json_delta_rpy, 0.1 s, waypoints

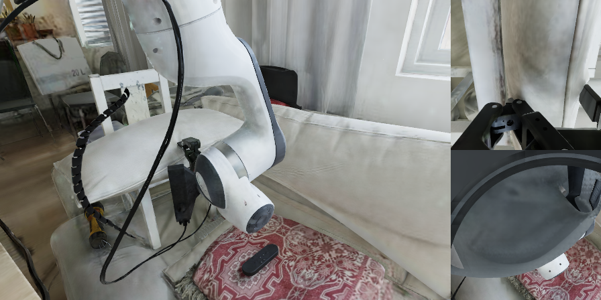R 568 64 335, 33 94 -1, 5 -1 100, 59. Camera 149 -442 668, 69 57 -46, 60 -79 -8

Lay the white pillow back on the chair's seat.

{"arm": {"position": {"x": -7.5, "y": 3.2, "z": -18.8}, "rotation": {"roll": -2.0, "pitch": 0.2, "yaw": 1.1}, "grip": 0.25}}
